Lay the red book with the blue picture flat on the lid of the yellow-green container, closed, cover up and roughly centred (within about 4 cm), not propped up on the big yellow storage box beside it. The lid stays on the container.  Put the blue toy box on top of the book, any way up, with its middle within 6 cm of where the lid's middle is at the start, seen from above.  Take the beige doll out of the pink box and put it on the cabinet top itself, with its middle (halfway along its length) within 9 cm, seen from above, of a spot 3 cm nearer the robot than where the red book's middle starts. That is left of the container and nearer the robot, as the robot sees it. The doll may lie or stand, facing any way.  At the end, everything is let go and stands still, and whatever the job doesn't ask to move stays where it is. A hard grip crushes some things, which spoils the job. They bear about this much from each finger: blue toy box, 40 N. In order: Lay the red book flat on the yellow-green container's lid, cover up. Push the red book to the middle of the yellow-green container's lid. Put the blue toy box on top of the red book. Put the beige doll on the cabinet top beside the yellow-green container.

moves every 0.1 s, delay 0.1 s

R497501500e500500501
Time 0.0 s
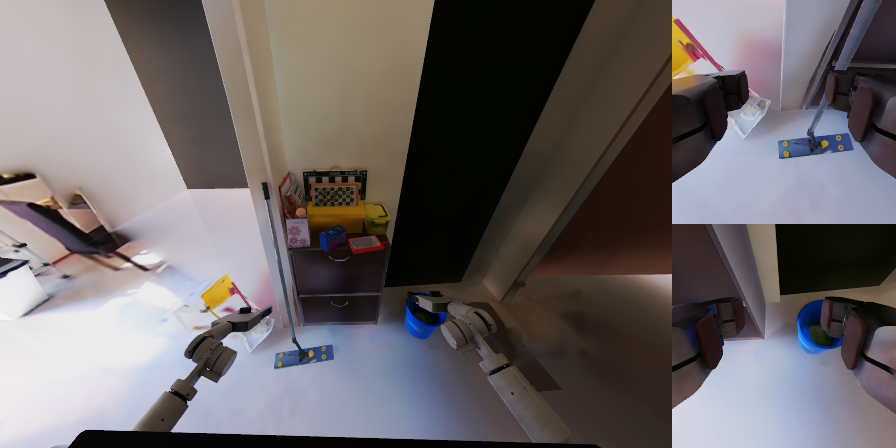C531 R604708416502568573600503494101e609649255 L390724409501567574600498500102e381652245 E500532

R486501500499498499500e500499506 L495504498
R477504498496496498500e501497511 L495504498
R470506495494494497500e502496517 L497503499
R466507492493494494500e503494520 L497502499
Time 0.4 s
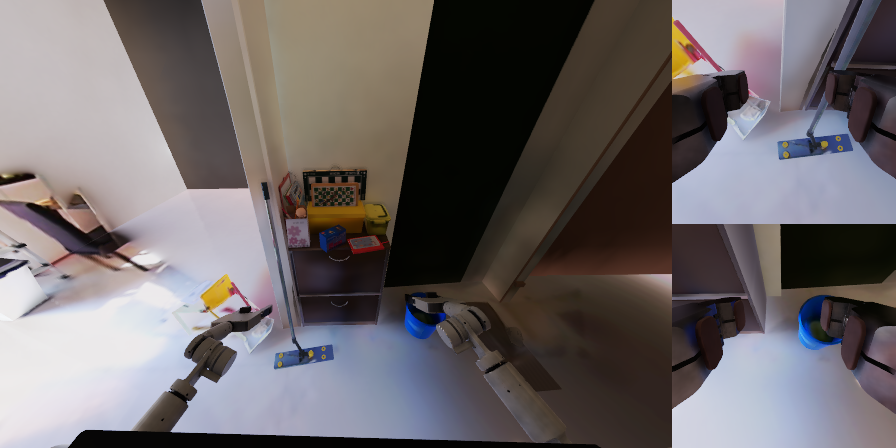C531 R597711413502573568600499499101e609648259 L390724409502567574600498500102e381652245 E500532

R466510488492493491500e504492523 L497502498
R471512484491492489500e504491525 L498502499
R480513478491493487500e504489527 L498502499
R491511476491494483500e504487529
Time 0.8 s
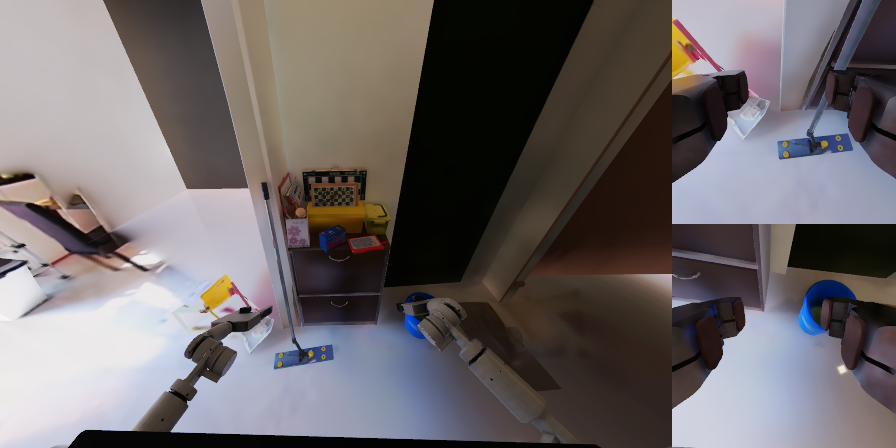C531 R588716406507581558599485508101e611645268 L390724409501567574600498500102e381652245 E500532

R505508474490495480500e503485532
R519502473491497477500e502484531
R535493476494498475500e503483530
R547484479495499473500e504482528
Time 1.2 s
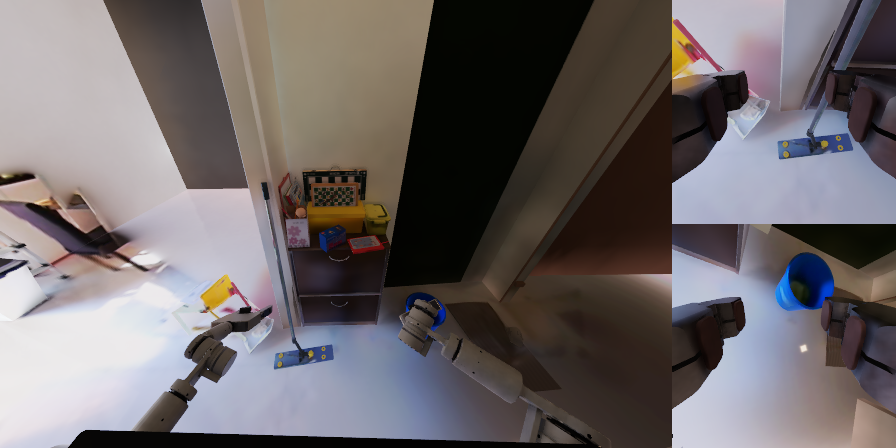C531 R594719393532583546588456517101e613638280 L390724409501567574600498500102e381652245 E500532

R556474481497501471500e502481528
R559461485499502471500e501481526
R560451488501503471500e501481524
R558444490503503471500e501482522
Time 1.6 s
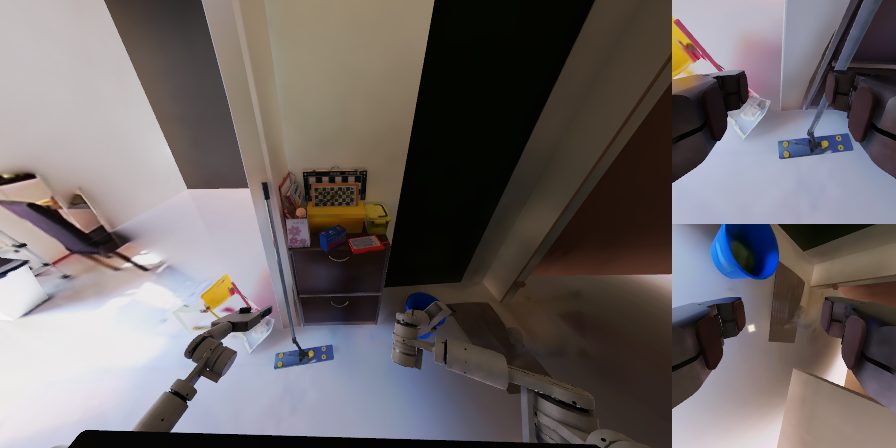C531 R624703382570559540558420516101e614630292 L390724409501567574600498500102e381652245 E500532

R551439493504503473500e501484519
R545437493505504475500e501485517
R536440493505503478500e501486514
R527445494505502481500e501488512
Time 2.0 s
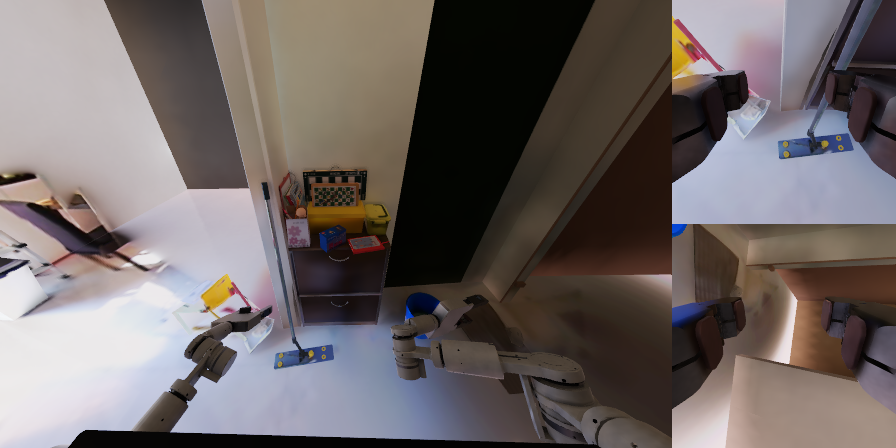C531 R643679377588528538527404509101e615624299 L390724409501567574600498500102e381652245 E500532

R519455495504502485500e500491509
R511467497503502489500e499494507
R505482500502501495500e499496504
R500495502e500498502
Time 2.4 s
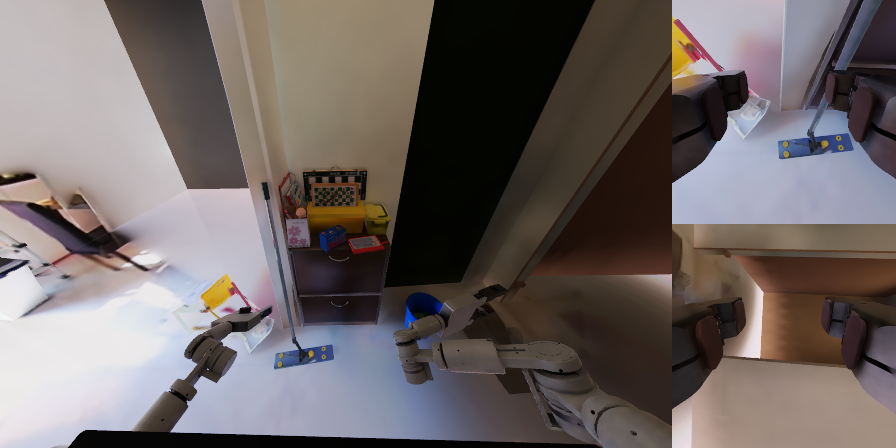C531 R651660374593507535506400502101e616620302 L390724409501567574600498500102e381652245 E500532

R498502502
R498502502
R498502502
R498502502
R498502502
R499502501
hold
B501504506
B502508512
B503512517
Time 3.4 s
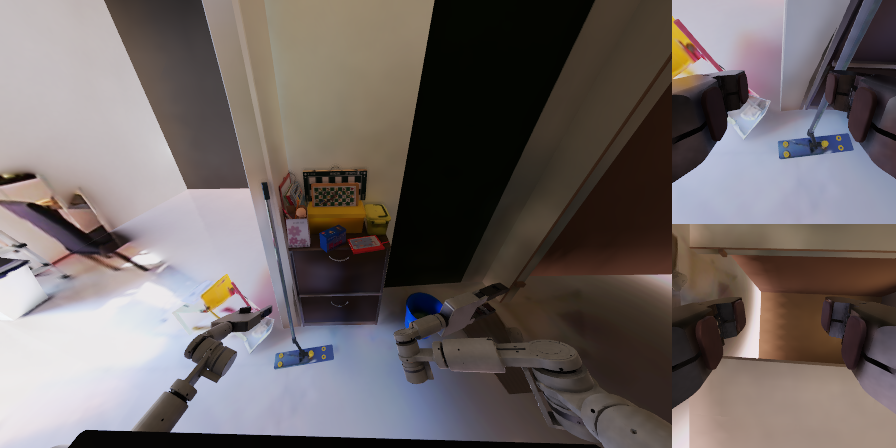C531 R651660375593506535506400502101e615620304 L389724409501567574600498500102e380652244 E500532

B504515520
B504516522
B504516523
B504516523
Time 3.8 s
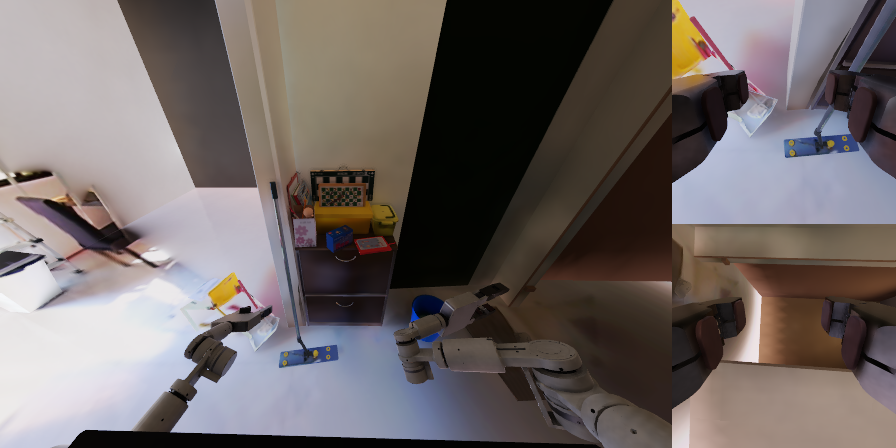C532 R652665371593506535506400502101e616625299 L390730405501567574600498500102e382657241 E500532

B505516523
B505516523
B505516523
B504516523
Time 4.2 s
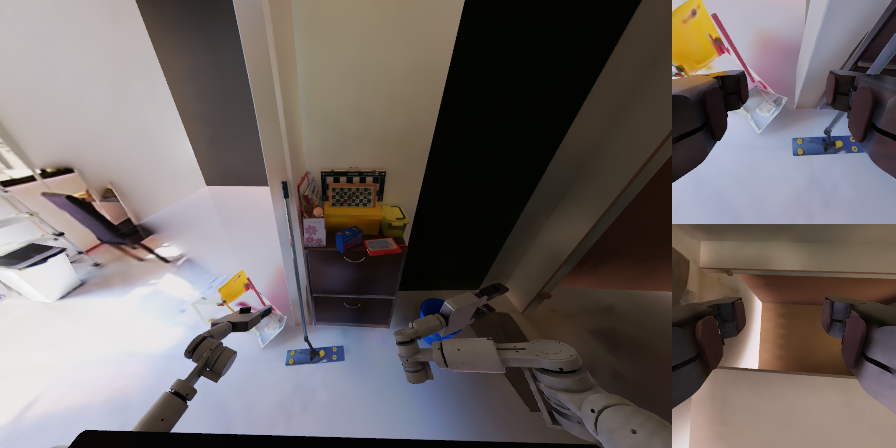C531 R653661375593506537506400503101e619621302 L391726403500567574600498502102e386654239 E500532

B504516523
B504516523
B504516523
B505516523
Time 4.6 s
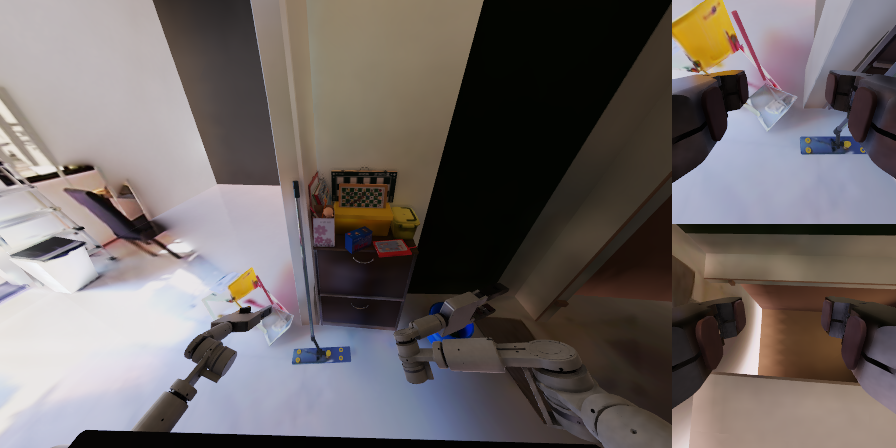C532 R657665374593506536506400502101e622625302 L395730407501567574600498501102e387658243 E500532

B505516523
B505516524
B504516524
B504516524
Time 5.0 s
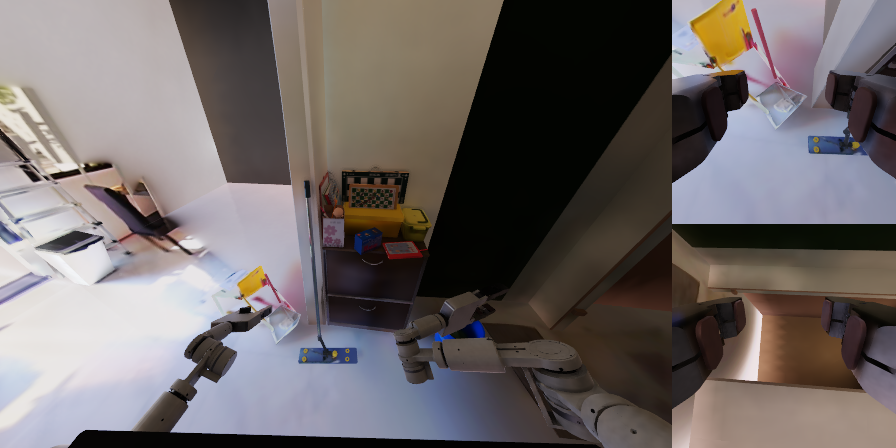C531 R655661373593506536506400502101e620621301 L393725404501567574600498501102e386653240 E500532

B504516524
B505516523
B505516523
B505515523
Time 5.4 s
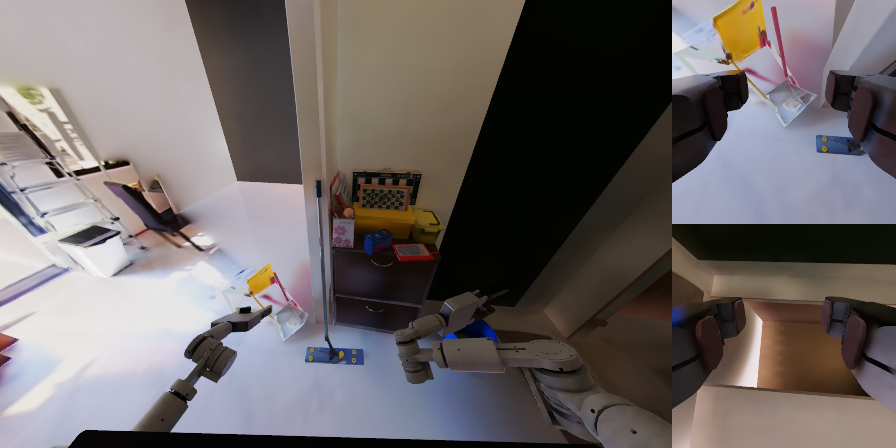C531 R656660373593506536506400502101e622620301 L395725405501567574600498501102e387653241 E500532

B504515523
B504515523
B504516523
B504516523
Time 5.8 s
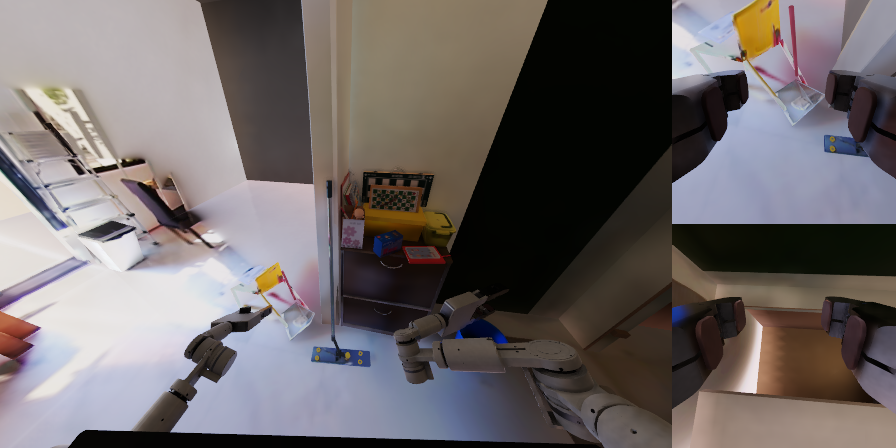C531 R656663371593506535506400502101e621623299 L395727405501567574600498500102e386655241 E500532

B504516523
B504516524
B504516524
B504516524
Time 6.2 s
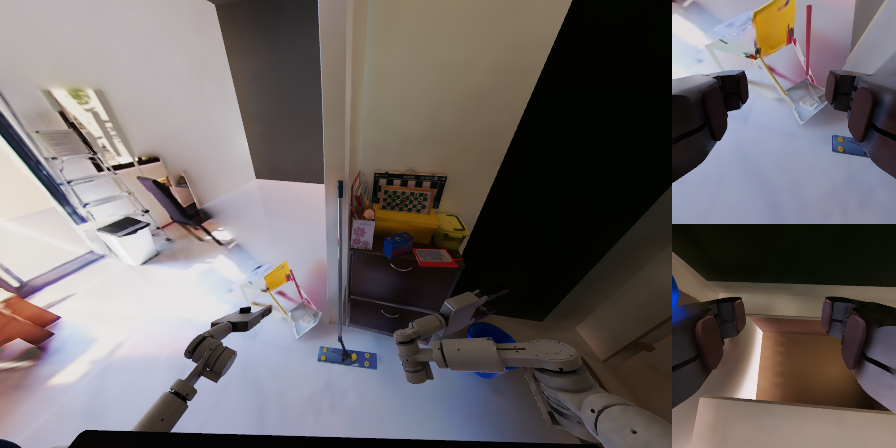C531 R656661368594506535506400502101e620621297 L394725404502567574600498500102e385653240 E500532

B504516523
B504516523
B503516523
B503516523
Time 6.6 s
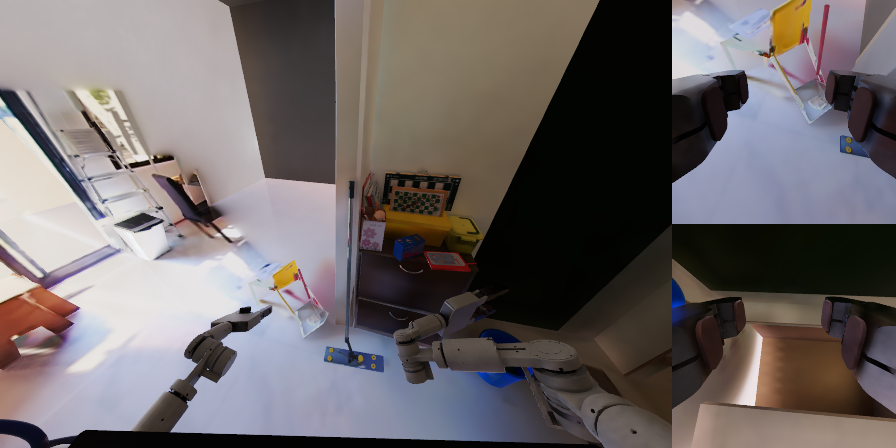C531 R656659372593506536506400502101e621619300 L394724405501567574600498501102e386652241 E500532

B503516524
B503516524
B503516523
B503516523
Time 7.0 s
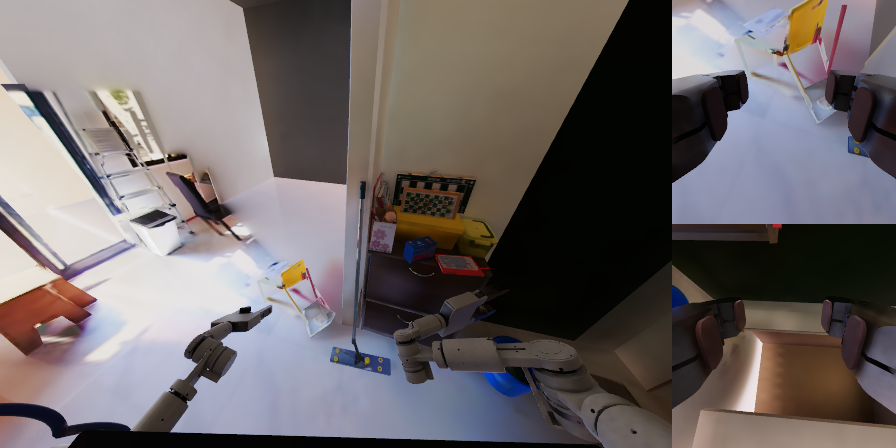C532 R657664372593506536506400502101e622625300 L395729404501567574600498501102e388657240 E500532

B503516523
B503516523
B502516523
B502516524
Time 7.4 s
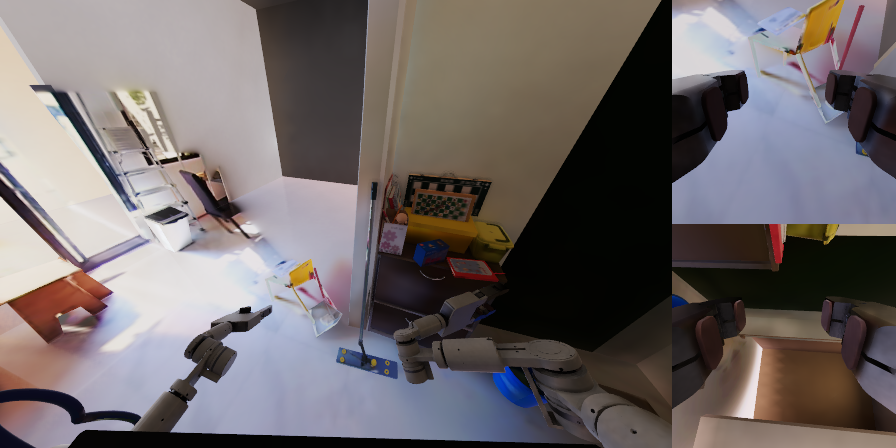C531 R654660372593506535506400502101e618620301 L392725406501567574600498500102e384652242 E500532

B502517524
B503517524
B503517524
B503517523
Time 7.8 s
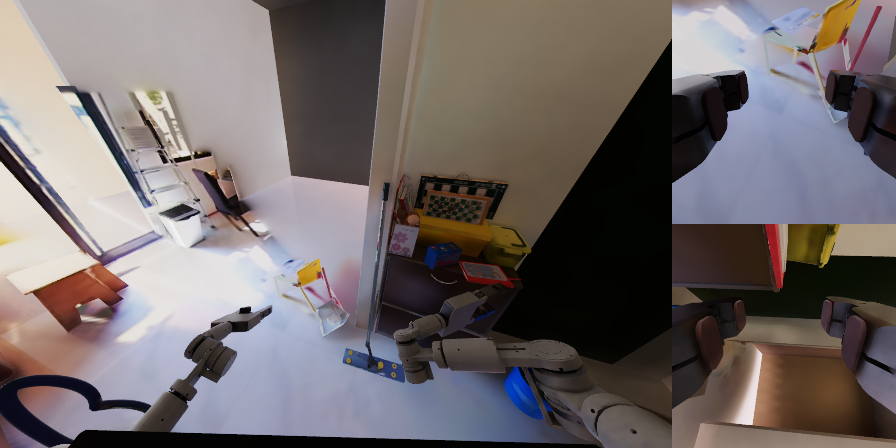C531 R657664367594506535506400502101e621624296 L396729403502567574600498500102e386656239 E500532

B503516523
B503516523
B503516523
B503516523
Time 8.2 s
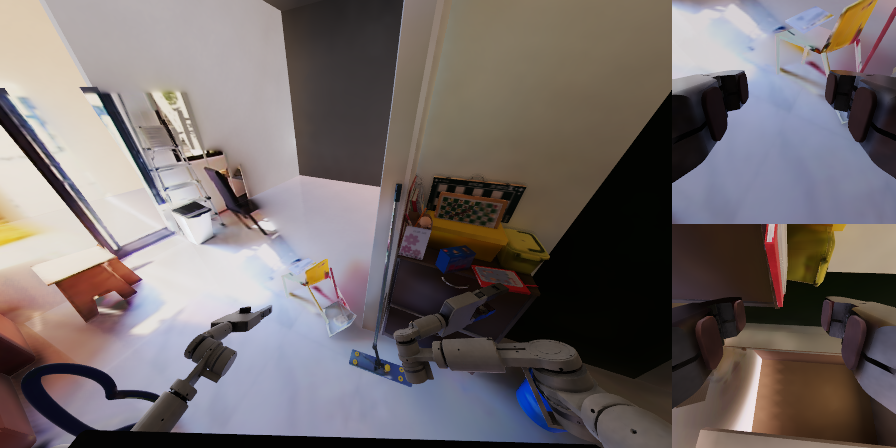C531 R654663373593506536506400502101e620623300 L392727404501567574600498501102e385655240 E500532

B502512518
B501508512
B500504507
hold
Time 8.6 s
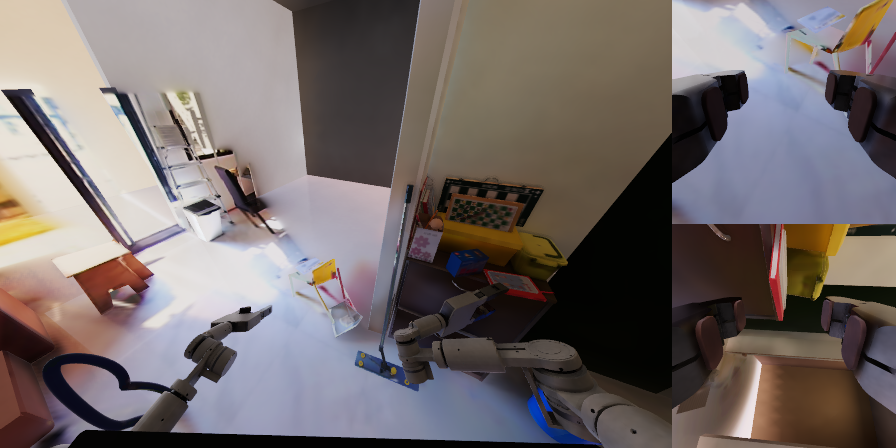C531 R652660370593507536506400502101e617620298 L391725404501567574600498501102e382653240 E500532

hold
hold
hold
hold
E250521
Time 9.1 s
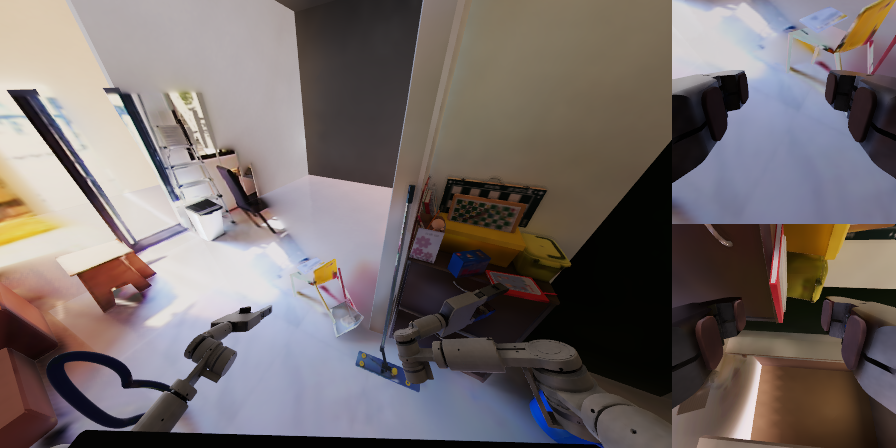C531 R653660370593507535506400502101e617620298 L391725404501567574600498500102e382653240 E491533

E250521
E297508
E367501
E438500
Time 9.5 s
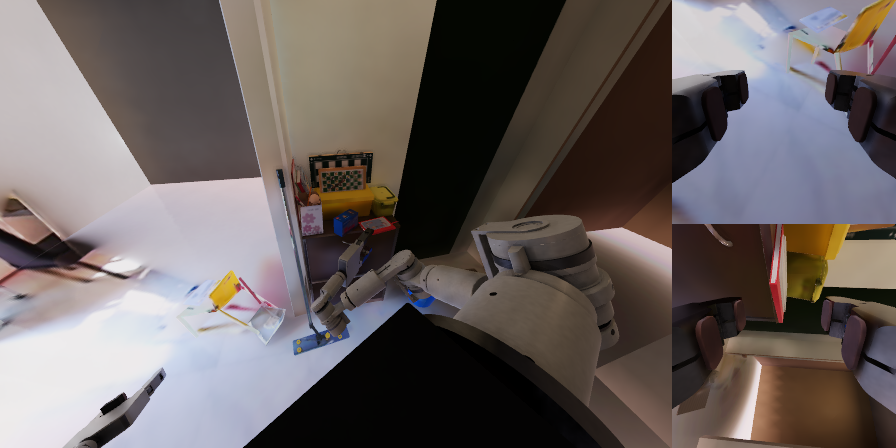C536 R544663435553507584503400506101e559623356 L315727305457567560580498560102e407655168 E461536

E486500
hold
hold
R499502504501500499500e498501498
R498508516502501498500e495501496
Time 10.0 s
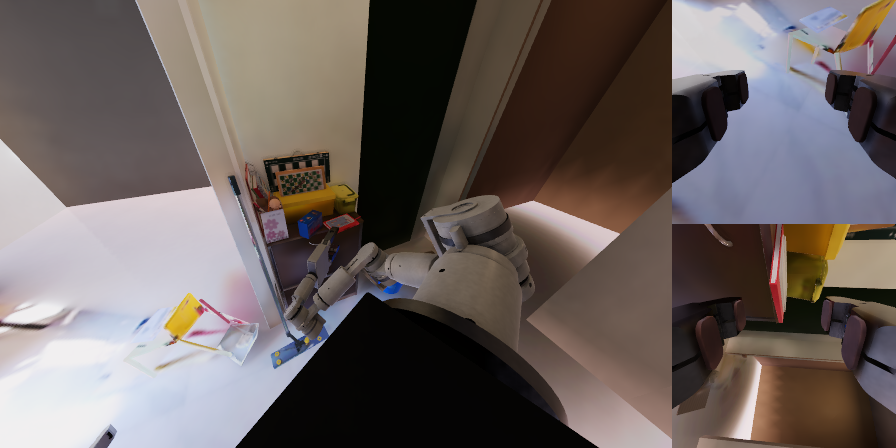C536 R496660445534506594502400506101e527620371 L300724268445567549565498576102e419652155 E450536

R498512530503503498500e491500493
R499510538503504499500e489500492
R500506540504503499500e490500492
R502501536504503499500e491500493
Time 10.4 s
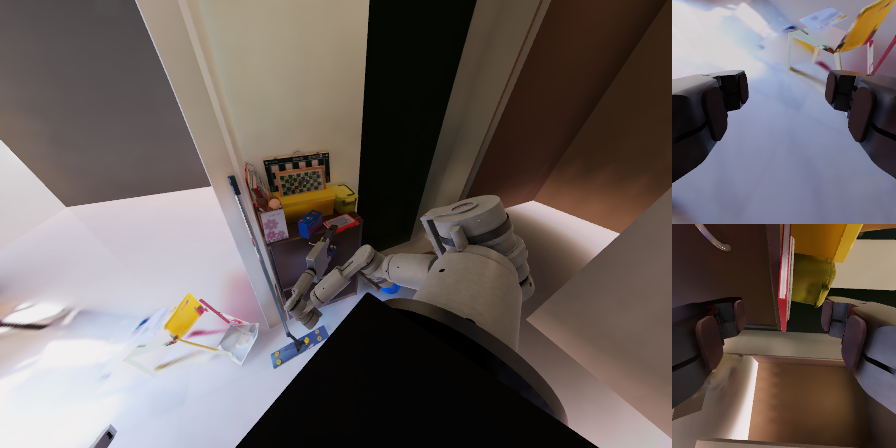C536 R496665458537502593500400502101e524620368 L300724268445567549565498576102e419652155 E450536

R503498523502502500500e495500496
R500498508e499500499
hold
hold
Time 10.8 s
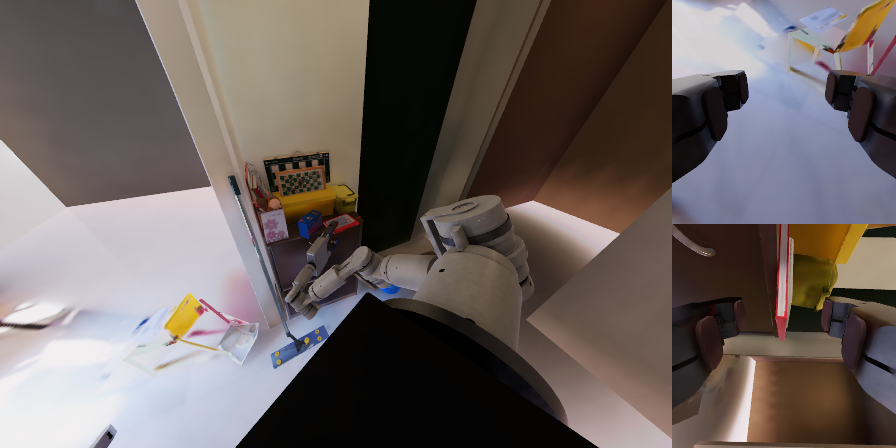C536 R496664466539500592500400500101e521620367 L300724268445567549565498576102e419652155 E450536

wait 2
R500500500500500500460
R500500500500500500460
R500500500500500500460
R500500500500500500464
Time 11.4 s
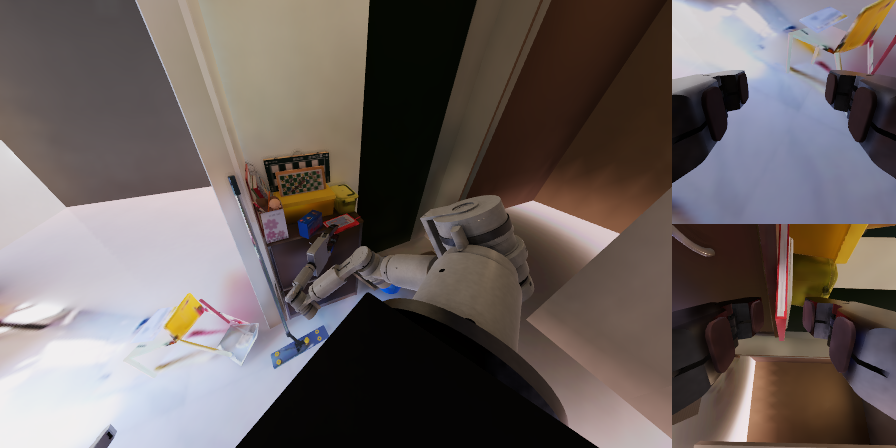C536 R496664466539499592500400500042e521620367 L300724268445567549565498576102e419652155 E450536

hold
hold
hold
hold
R503501501500500500494
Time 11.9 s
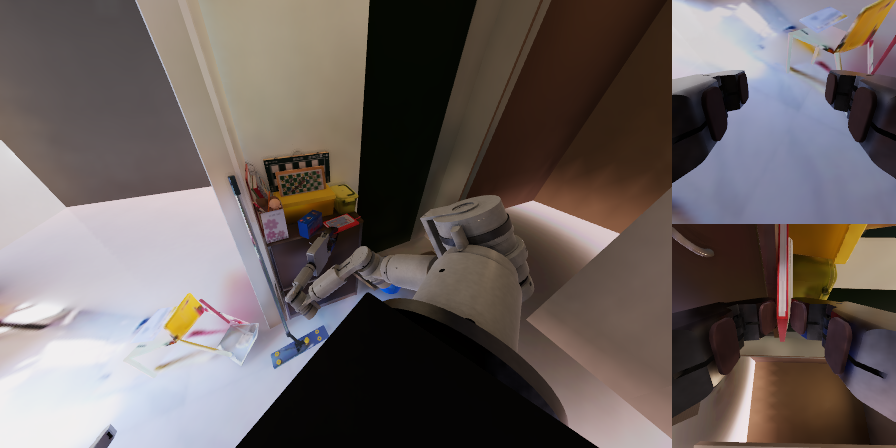C536 R496664466539499592500400499023e522620367 L300724268445567549565498576102e419652155 E450536

R506501502500500500494
R506500502
R504500501
R503501501500500500494
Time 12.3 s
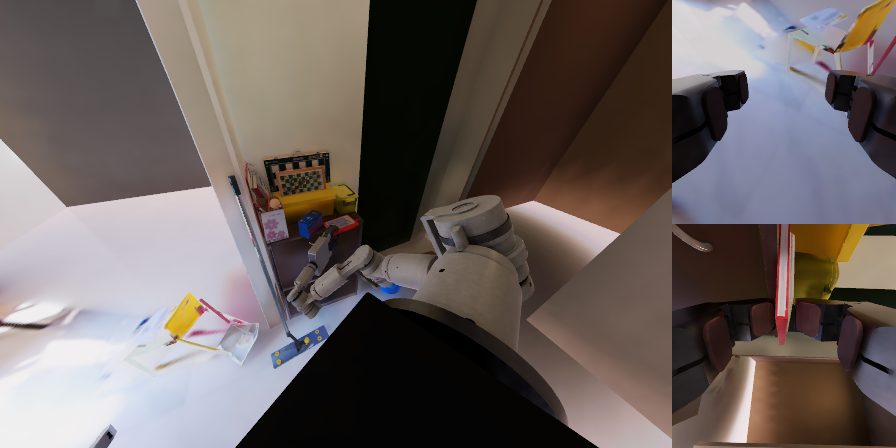C536 R498664467539499592500400499015e523620368 L300724268445567549565498576102e419652155 E450536

R504501501
R504500501
R504500501
R504500501
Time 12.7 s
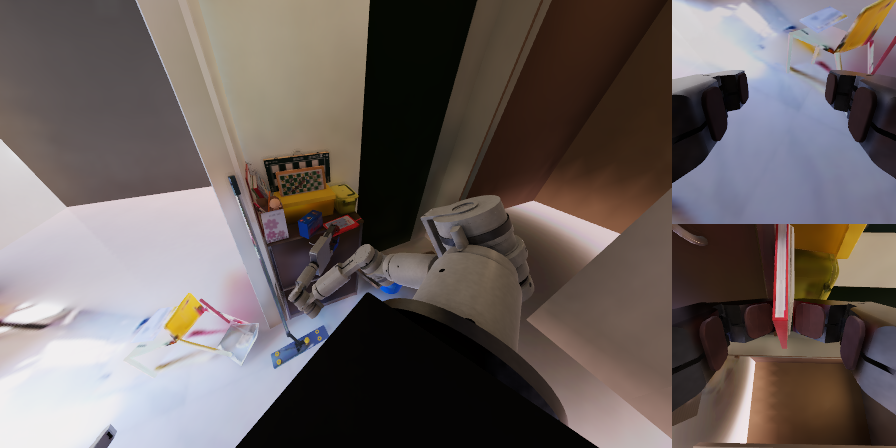C536 R499664467539499592500400499007e525620369 L300724268445567549565498576102e419652155 E450536

R503501501
R502501501
R502501500500500500495
R502500500500500500495
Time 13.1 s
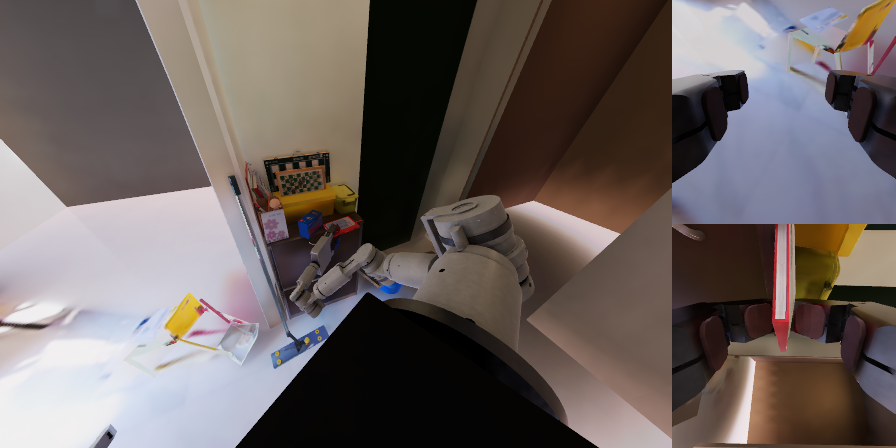C536 R500664468539499592500400499004e526620370 L300724268445567549565498576102e419652155 E450536

R502500501
R502501501
R502500501
R502500501
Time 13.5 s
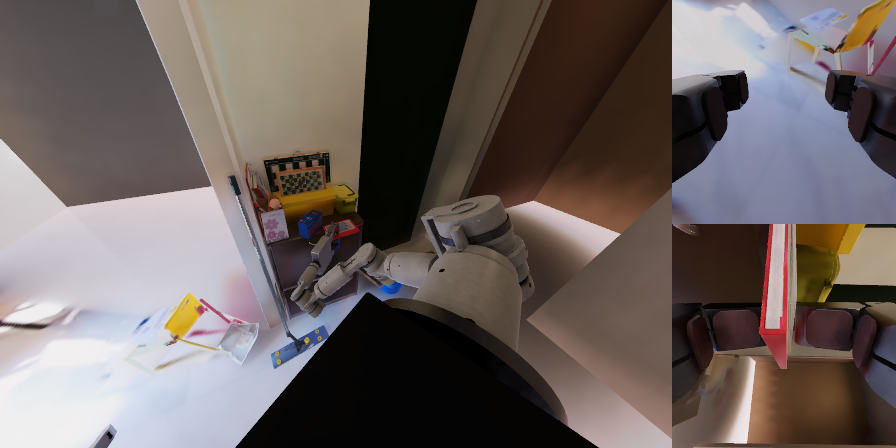C536 R501664468539499592500400499000e526620371 L300724268445567549565498576102e419652155 E450536

R503501501
R503500500
R502500500
R502501501
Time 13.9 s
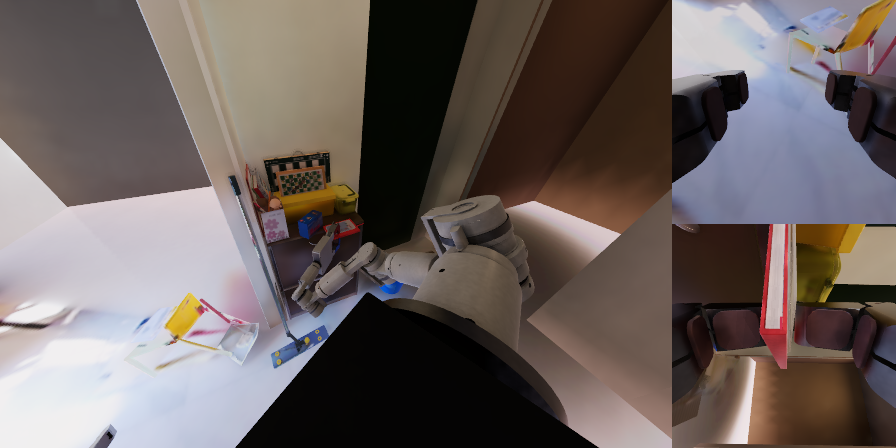C536 R502664468539499592500400499000e527619371 L300724268445567549565498576102e419652155 E450536

R502501501
hold
hold
hold
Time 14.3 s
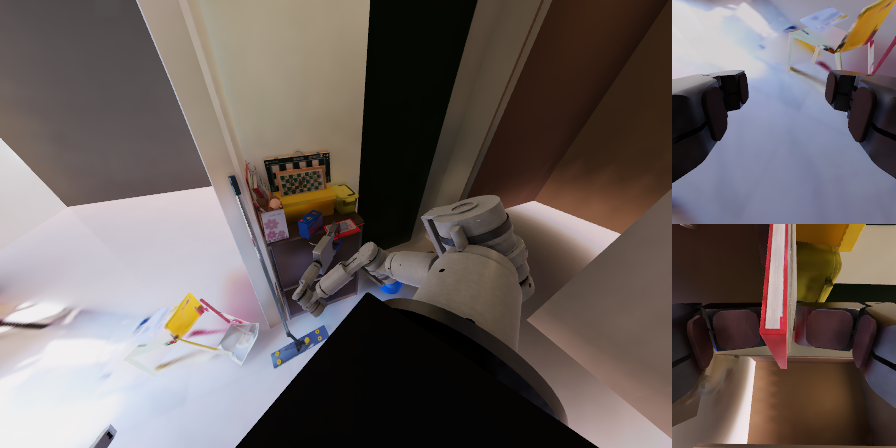C536 R503664468539499592500400499000e528619372 L300724268445567549565498576102e419652155 E450536

hold
R501496501e502499503
R504485503500500499500e507494511
R506471505501500498500e512487520
R509458506e518481527
R513447506501499500500e524476532
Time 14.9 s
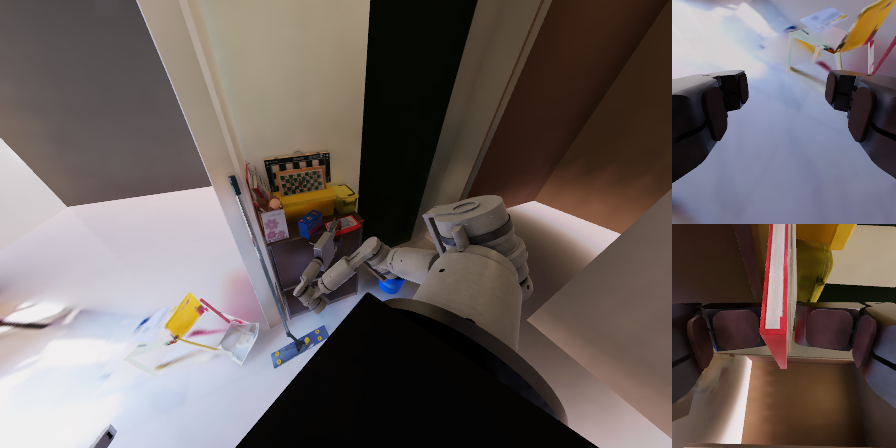C536 R505656469539499592497400500000e532616377 L300724268445567549565498576102e419652155 E450536

R518442505e528474532
R522440503502500501500e528474528
R521446501502500502500e524477522
R519456500502500502500e520481517
